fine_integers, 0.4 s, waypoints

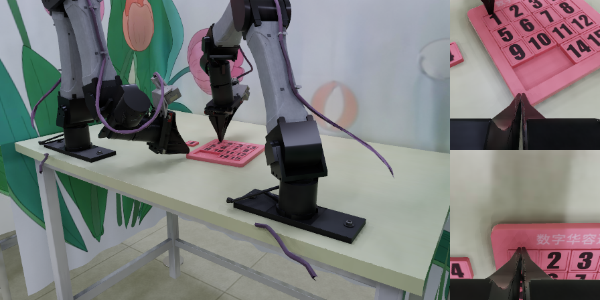R 268 42 26, 27 4 -96, 14 -99 0, 0. L 121 46 27, 91 -34 -24, -35 -94 -2, 0. Camera -529 -539 295, 78 55 -30, 58 -81 0
26808,4191,2585,-30827,-2183,-4215,0,12106,4622,2722,22828,-4371,17948,0

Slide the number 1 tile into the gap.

22310,2304,310,-31503,-2676,-3055,0,10958,4811,-28,23558,-5887,16474,0
